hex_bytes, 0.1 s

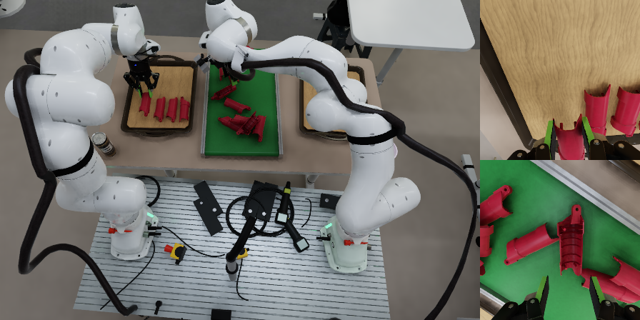R -25 969 819, 12 99 -7, -54 12 83, 57. L -371 1004 765, -1 94 -34, 100 1 0, 35. Camera 1085, 1 91 42, 100 -1 0

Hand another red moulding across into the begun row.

8008008007FF7FD80E5AA8058077FF7FE8017F9FFF
